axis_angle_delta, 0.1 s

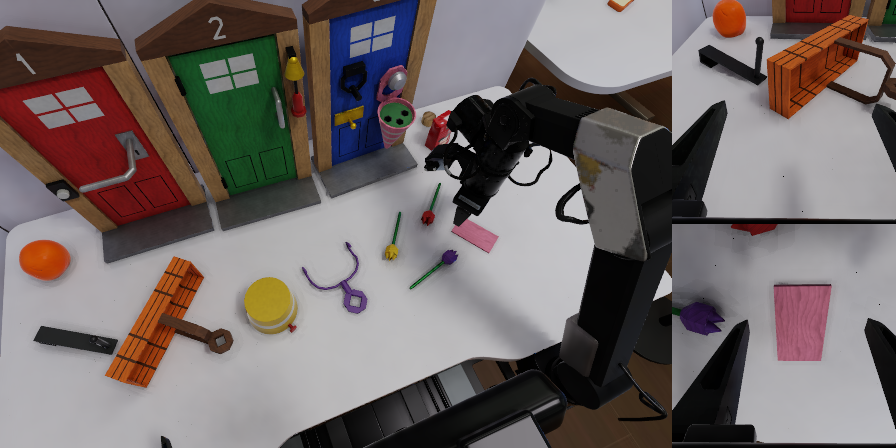R 333 -292 62, 0 1 -100, 56 -83 -1, 68. L 125 337 107, 100 4 -7, 4 -100 -2, 94. Camera 66 70 677, 46 -16 -88, -34 -94 0

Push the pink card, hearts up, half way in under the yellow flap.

right position: -0.1 -0.1 -0.2; rotation: -0.93 0.38 -0.05 0.5; gripper: 6.7
